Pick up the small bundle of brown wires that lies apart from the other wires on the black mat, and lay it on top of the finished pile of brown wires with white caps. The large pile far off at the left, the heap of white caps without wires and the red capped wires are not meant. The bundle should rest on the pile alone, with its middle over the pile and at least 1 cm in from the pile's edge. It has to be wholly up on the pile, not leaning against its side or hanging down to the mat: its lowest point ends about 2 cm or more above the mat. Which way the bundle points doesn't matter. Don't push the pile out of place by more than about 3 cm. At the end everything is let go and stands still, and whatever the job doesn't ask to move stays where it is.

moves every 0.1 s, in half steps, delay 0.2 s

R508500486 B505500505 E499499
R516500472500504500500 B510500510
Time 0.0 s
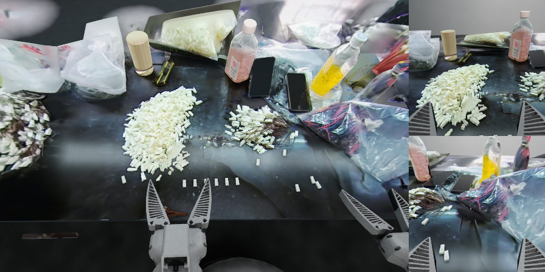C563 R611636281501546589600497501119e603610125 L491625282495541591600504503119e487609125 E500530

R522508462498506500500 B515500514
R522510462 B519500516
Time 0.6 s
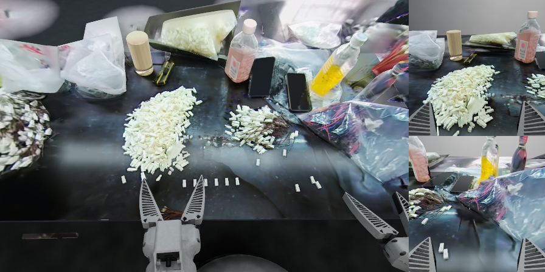C563 R612635279501546589600497500119e604613124 L486625284492541591600504506119e487609127 E500530

R524510461500506500500 B522501517
R522510459500506500500 B522501516
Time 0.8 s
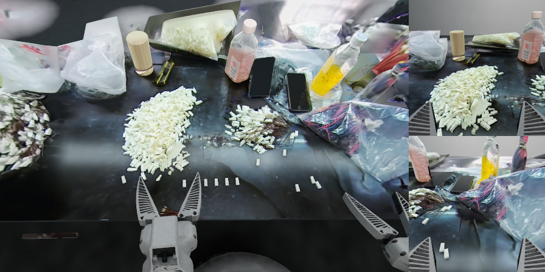C563 R612635279501546589600498500119e605614125 L484625285491541591600504508119e488609128 E500530

R525508460 B522501516
R525506462498506498500 B522501516
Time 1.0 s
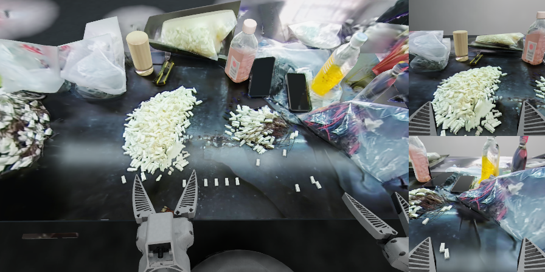C563 R612635279501545589600498500119e605615125 L482625287489541591599504510119e488609129 E500530

R525508462498506498500 B522502517
R524508462498506500500 B522502517
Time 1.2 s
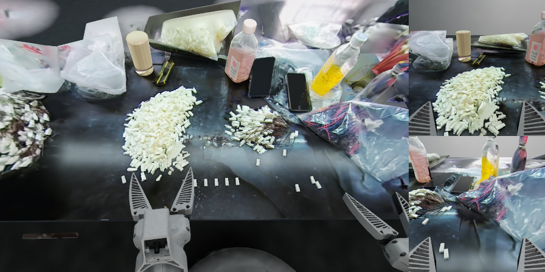C563 R612635279501545589600498500119e606616125 L480625288488541591599504511119e489609131 E500530

R526508460498506500500 B522502517
R524508460 B522502517
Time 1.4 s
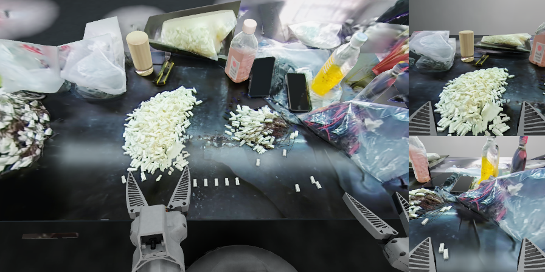C563 R612635279501545589600497500119e606617125 L478625289486541590599504513119e489609132 E500530

R525508461498506500500 B522502517
R525508461498506500500 B522502516
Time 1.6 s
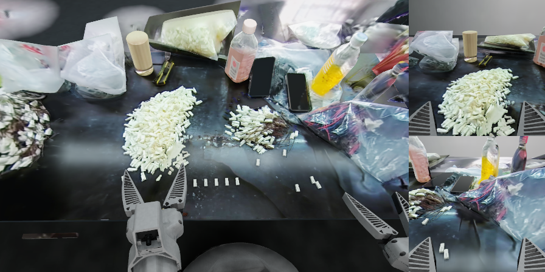C563 R612635279501545589600497500119e607617126 L476625290485541590599504514119e490609133 E500530

R525508461498506500500 B522502516
R526510461498506500500 B522502516
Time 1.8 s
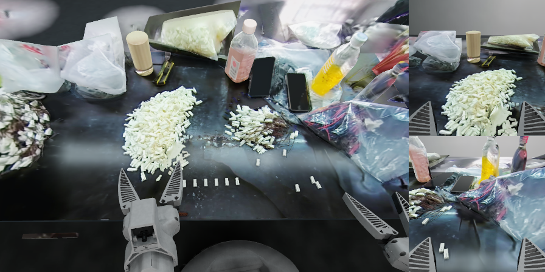C563 R612635279501545589600498501119e607618126 L473625291483541590599504517119e490609135 E500530

R526508460498506500500 B522502517
R527508460498506500500 B522502517
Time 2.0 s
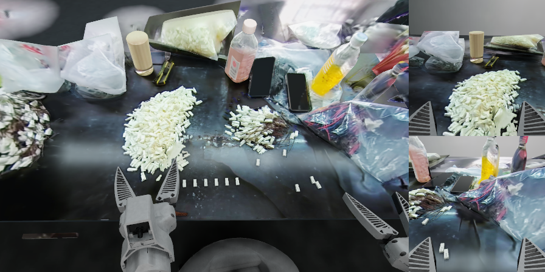C563 R612635279501545589600498500119e608618126 L470625292482541589598504518119e490609136 E500530

R527508460498506498500 B522502517
R525508462498506498500 B522501517
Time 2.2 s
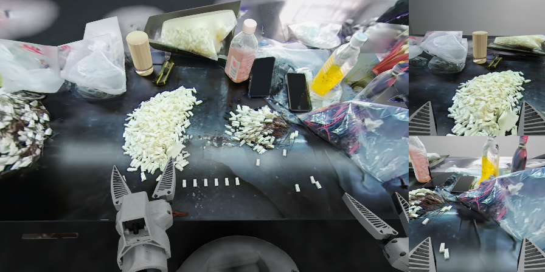C563 R612635279501545589600498500119e608618126 L468625293480541589598504520119e490609138 E500530

R525508462 B523501516
R526508460498506500500 B523501516
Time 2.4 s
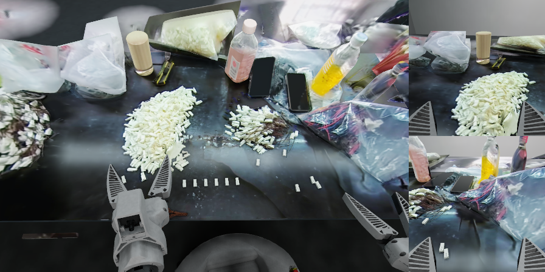C563 R612635279501545589600497500119e608618126 L466625294479541589598504521119e491609139 E500530

R525506460498506500500 B523502516
R524506462 B523502517
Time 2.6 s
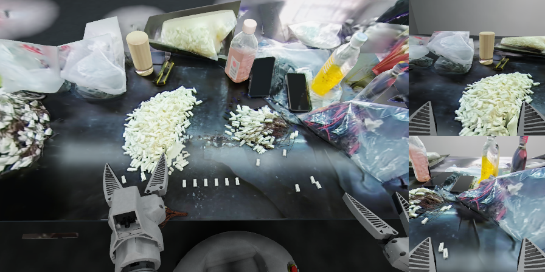C563 R612635279501545589600497501119e609618126 L463625295477541588597504523119e491609140 E500530

R525508461498506500500 B522502517
R524506460498506500500 B522502517
